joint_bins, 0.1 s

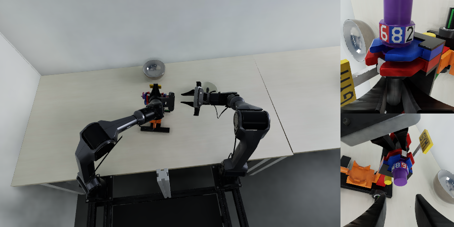R joints -4 102 -48 -94 -65 20, 357 -136 186, 35 85 -39, 90 -18 41, 32. L joints -54 112 -79 55 46 8, 392 7 162, 72 4 -70, -70 12 -71, 16. Camera -156 -33 998, 47 -3 -88, -9 -100 -1

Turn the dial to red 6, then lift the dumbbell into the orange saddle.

128 128 128 128 128 128 81 128 128 128 128 128 128 0
